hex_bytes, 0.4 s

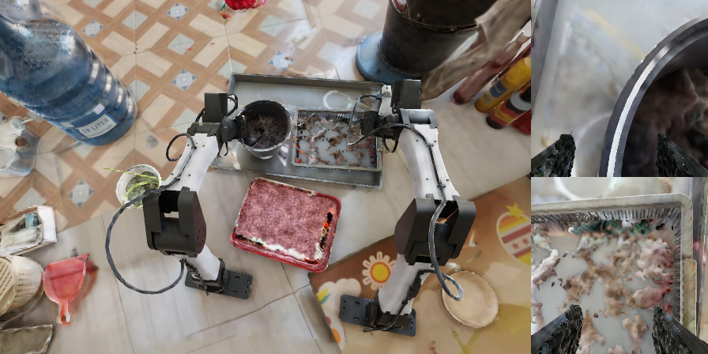R 253 769 433, -15 86 48, 97 22 -10, 45. L -154 776 456, 17 82 55, 98 -19 -2, 52. Camera 891, -8 94 34, 100 9 0

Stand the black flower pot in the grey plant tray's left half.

8008008007FF7F88028427FE81A7FD7F07F580EFFF
